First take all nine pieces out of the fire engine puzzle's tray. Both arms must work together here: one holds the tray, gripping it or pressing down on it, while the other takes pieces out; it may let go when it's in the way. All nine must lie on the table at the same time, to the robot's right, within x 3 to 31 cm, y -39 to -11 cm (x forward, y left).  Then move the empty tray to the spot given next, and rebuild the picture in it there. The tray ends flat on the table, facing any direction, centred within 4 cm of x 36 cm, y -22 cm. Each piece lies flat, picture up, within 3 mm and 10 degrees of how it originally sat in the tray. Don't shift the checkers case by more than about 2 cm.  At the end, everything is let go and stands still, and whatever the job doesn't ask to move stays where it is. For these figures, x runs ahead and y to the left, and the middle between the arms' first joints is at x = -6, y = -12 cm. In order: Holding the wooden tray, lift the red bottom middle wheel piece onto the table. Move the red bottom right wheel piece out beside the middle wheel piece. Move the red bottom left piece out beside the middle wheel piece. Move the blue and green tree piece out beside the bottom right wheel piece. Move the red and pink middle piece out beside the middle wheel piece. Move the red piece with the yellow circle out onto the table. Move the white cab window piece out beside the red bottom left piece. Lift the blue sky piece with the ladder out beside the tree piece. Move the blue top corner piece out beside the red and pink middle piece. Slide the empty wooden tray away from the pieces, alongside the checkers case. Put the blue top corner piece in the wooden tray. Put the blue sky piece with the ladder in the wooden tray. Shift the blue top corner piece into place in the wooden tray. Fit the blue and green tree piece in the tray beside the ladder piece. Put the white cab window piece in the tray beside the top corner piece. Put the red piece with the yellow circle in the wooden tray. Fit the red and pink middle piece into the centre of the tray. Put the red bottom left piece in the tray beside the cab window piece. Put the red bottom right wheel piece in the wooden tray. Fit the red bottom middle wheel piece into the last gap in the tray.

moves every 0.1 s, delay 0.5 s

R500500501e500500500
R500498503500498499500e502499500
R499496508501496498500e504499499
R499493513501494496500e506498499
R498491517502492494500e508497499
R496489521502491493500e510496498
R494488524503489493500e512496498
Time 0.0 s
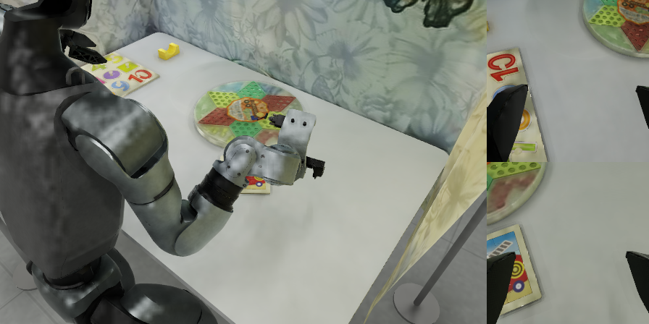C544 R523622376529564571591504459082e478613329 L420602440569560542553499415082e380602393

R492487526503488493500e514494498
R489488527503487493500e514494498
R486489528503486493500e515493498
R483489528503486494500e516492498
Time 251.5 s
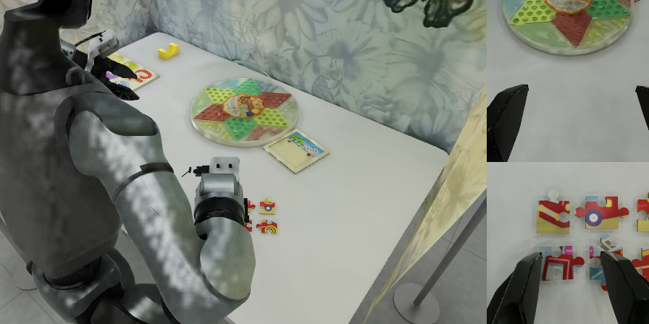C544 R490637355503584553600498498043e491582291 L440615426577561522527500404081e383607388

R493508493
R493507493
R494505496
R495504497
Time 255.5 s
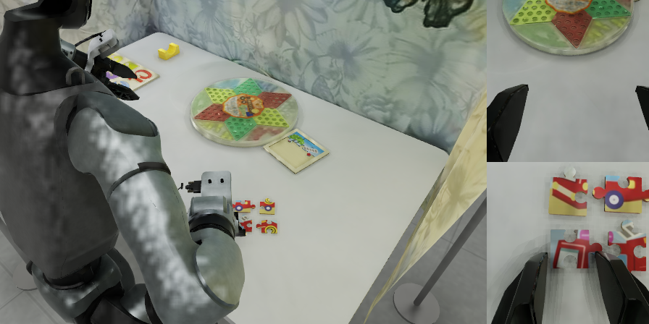C544 R488642353503583556600496500028e489581289 L440615426577561522527500404081e383607388

R495503496
R495501496
R495498496
R495493497
R495489498
R499487505500505503500
R503486511500510503500e509501507
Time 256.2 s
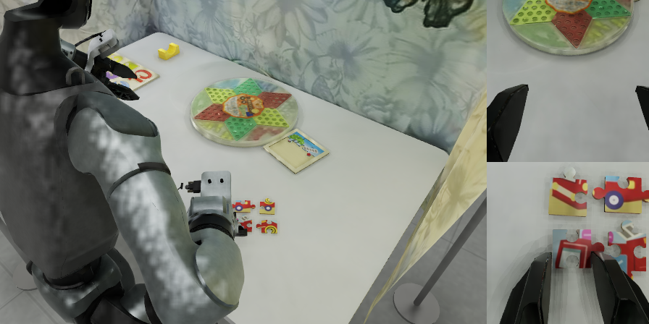C544 R488642353503583556600496500028e489581289 L440615426577561522527500404081e383607388

R509491521500514503500e514515516
R512497526499515504500
R510504522497514505500
R511508518495515505500
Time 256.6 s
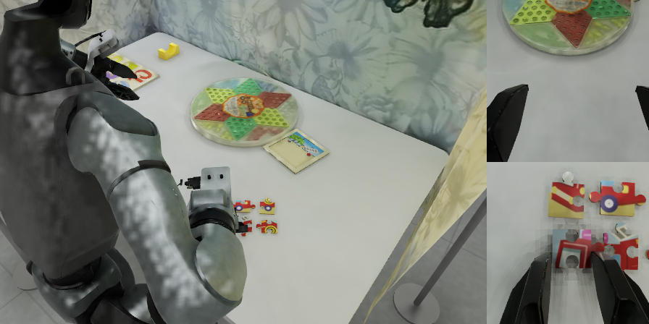C544 R488639353505583555600495499028e491581291 L440615426577561522527500404081e383607388

R513507521496515505500
R512506521496514504500
R513507521496514504500
R515506524497515504500
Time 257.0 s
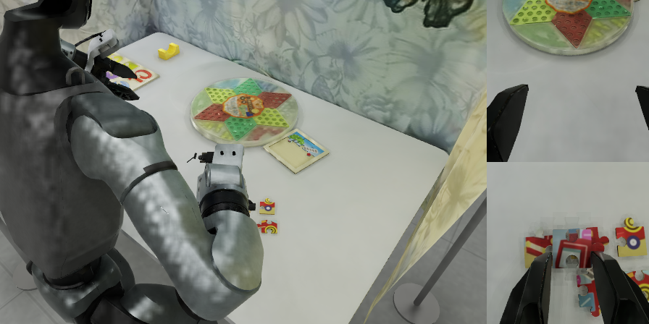C544 R495634365515581557598495482028e495587298 L440615426577561522527500404081e383607388

R515505523497514503500
R516505524497514503500
R517504527498514502500
R516504525499514502500
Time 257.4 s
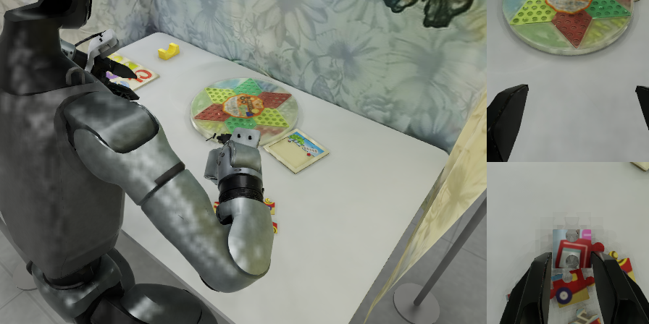C544 R501635375523582552594496465028e498595309 L440615426577561522527500404081e383607388

R517504526499514502500
R518502529499515502500
R518501528499514501500
R518502525499514501500
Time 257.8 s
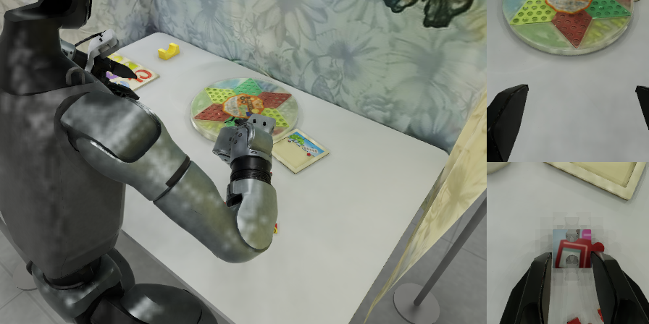C544 R508635386531583547586496449028e499599322 L440615426577561522527500404081e383607388

R518502523499513500500
R516501521499511500500
R513501517499509500500
R508500513500506500500
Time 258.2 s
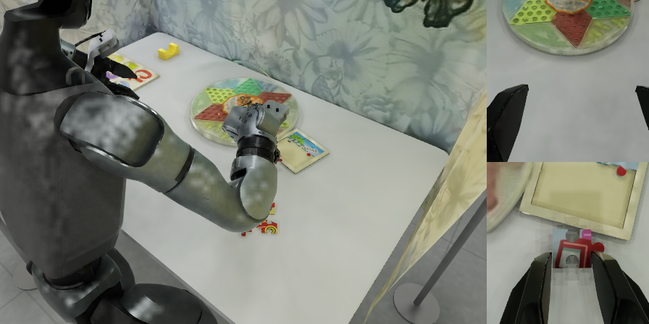C544 R514635396537584541576498435028e499600334 L440615426577561522527500404081e383607388

R506502512501504499500
R505502511501503499500
R504502511
R503501511501502499500
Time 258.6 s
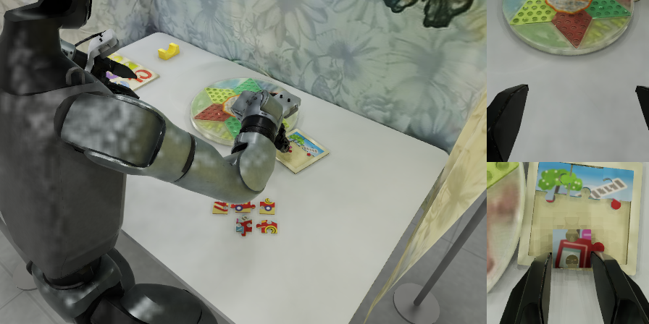C544 R520636404542584533566497425028e498598344 L440615426577561522527500404081e383607388

R502501511
R502500511501501499500
R503500510501501499500
R501499509
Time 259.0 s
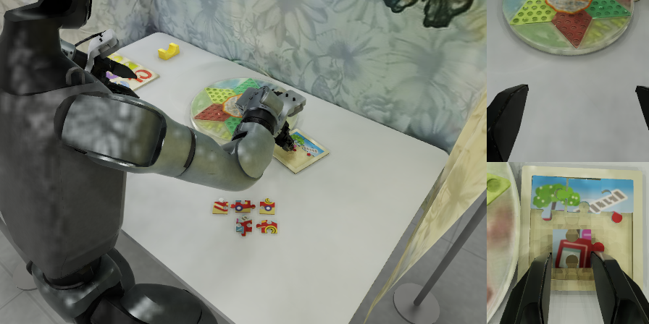C544 R523638406544585530561497421028e497596348 L440615426577561522527500404081e383607388

R500497507
R499496506
R498495506
R498495507
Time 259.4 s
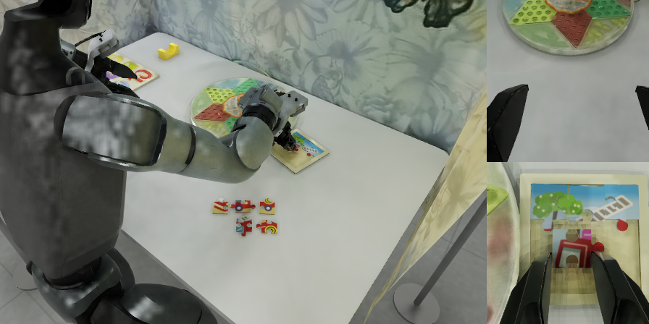C544 R524639408544585529559497420028e497595350 L440615426577561522527500404081e383607388

R498494507
R498495506
R498495506
R498495506
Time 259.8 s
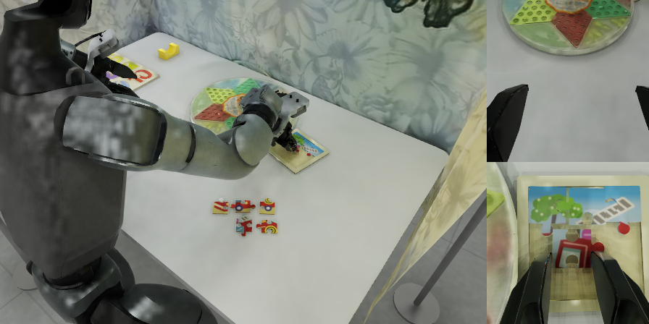C544 R524640409545585529559496419028e496594352 L440615426577561522527500404081e383607388

R498495506
R498495506
R498495506
R498495506
R498496504
R499498502
R499499502
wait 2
R499503501
R498507501500499500500
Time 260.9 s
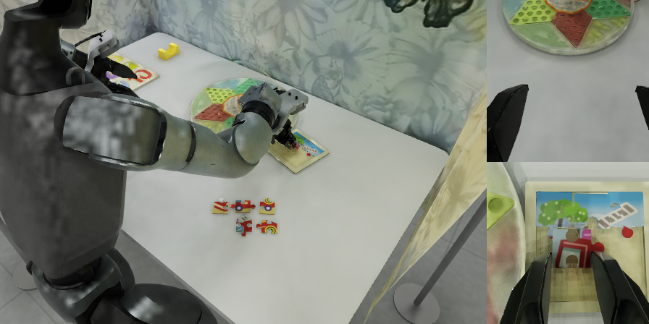C544 R524639410545584530560497420028e496594352 L440615426577561522527500404081e383607388

R498507501
R499506500
R499505498
R500504498
R499503498499500500514
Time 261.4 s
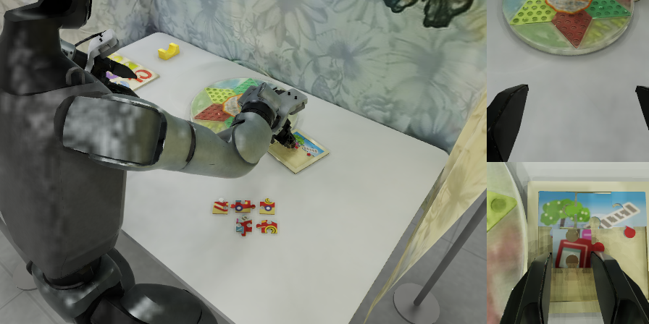C544 R523640410545584531560497420028e496594352 L440615426577561522527500404081e383607388

R499503498499500500507
R499502498
R500502498
R500502498
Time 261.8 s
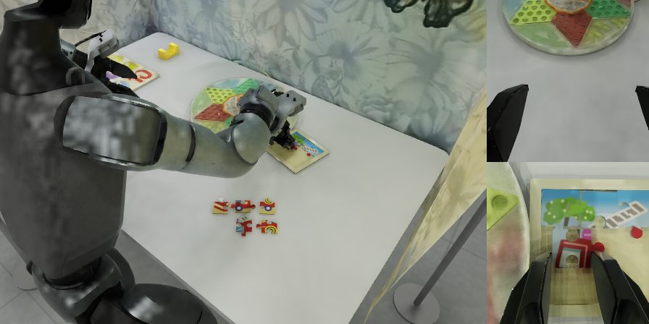C544 R523641410545584531561497420028e496595352 L440615426577561522527500404081e383607388

R500502498
R499502498
R499502498
R500502499
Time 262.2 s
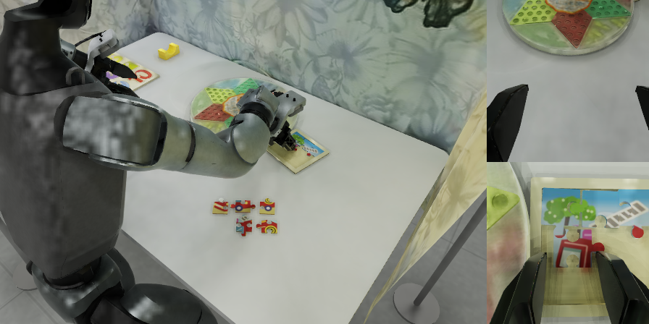C544 R523641410545584531561497421035e496595352 L440615426577561522527500404081e383607388

R499499499
R499495498
R497490498
R497487496
R495487489501500502508
R495486483501500502508
R492490474501493502505
R490495468501486502500
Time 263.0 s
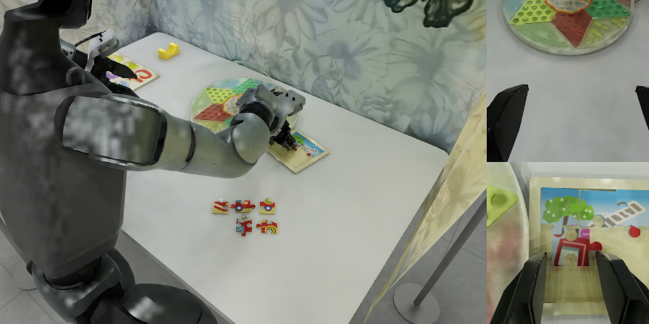C544 R523639410546583531561495421035e496595351 L440615426577561522527500404081e383607388

R488498464501481501500
R486498466502480501500
R485498466502480502500
R486498466502480502500
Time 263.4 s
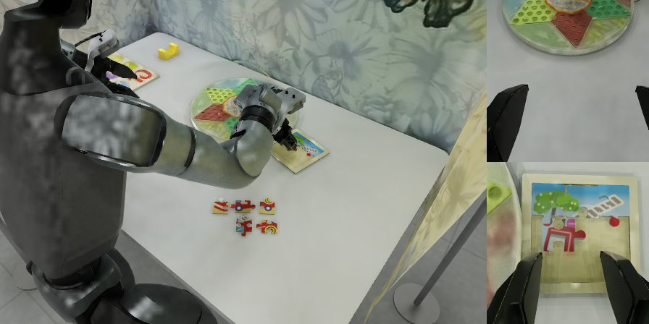C544 R522636404545584531562496422042e498597344 L440615426577561522527500404081e383607388

R487499465502480502500
R489499464502480501500
R491498464502481500500
R492497465503481499500
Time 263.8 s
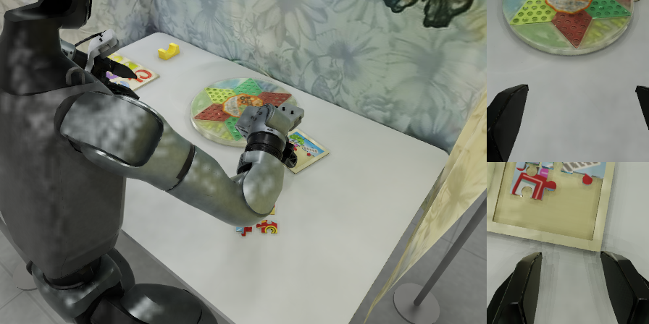C544 R519637389537584539578495438043e501597328 L440615426577561522527500404081e383607388

R492497466503481499500
R494496469503482499500
R498495482503487499500
R500495485503490498500
